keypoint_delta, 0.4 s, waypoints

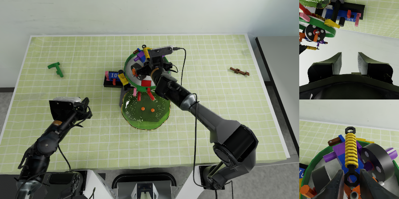R 19 620 451, -22 55 81, 97 2 25, 18. L -236 628 271, 25 44 86, -96 23 15, 28. Camera 868, 3 91 41, 100 -3 0

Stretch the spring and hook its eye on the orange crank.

R502498501518498505483498496 L489516490474492506486505506
